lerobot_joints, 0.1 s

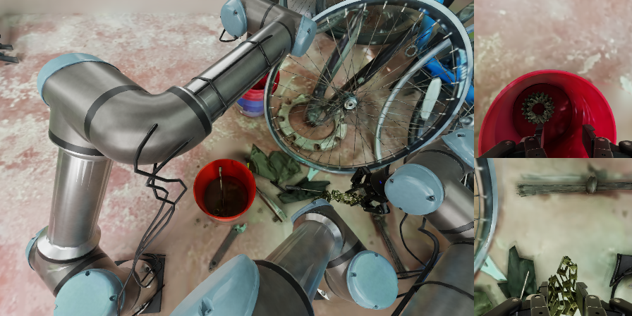R joints 29 -133 143 -92 -87 -157, 207 -378 140, -2 15 -99, -99 -10 1, 35. L joints 48 -46 48 -99 -82 55, 721 -105 215, 18 2 -98, 98 -11 18, 48. Camera 63 11 743, 44 -6 -89, -6 -100 3
{"right_j1.pos": 29.0, "right_j2.pos": -133.0, "right_j3.pos": 142.7, "right_j4.pos": -91.9, "right_j5.pos": -86.8, "right_j6.pos": -156.9, "right_grip.pos": 40, "left_j1.pos": 48.3, "left_j2.pos": -46.0, "left_j3.pos": 48.2, "left_j4.pos": -98.7, "left_j5.pos": -82.3, "left_j6.pos": 55.1, "left_grip.pos": 55}

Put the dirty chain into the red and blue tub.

{"right_j1.pos": 29.3, "right_j2.pos": -134.4, "right_j3.pos": 139.3, "right_j4.pos": -87.4, "right_j5.pos": -86.8, "right_j6.pos": -156.7, "right_grip.pos": 0, "left_j1.pos": 48.3, "left_j2.pos": -46.0, "left_j3.pos": 48.2, "left_j4.pos": -98.7, "left_j5.pos": -82.3, "left_j6.pos": 55.1, "left_grip.pos": 55}
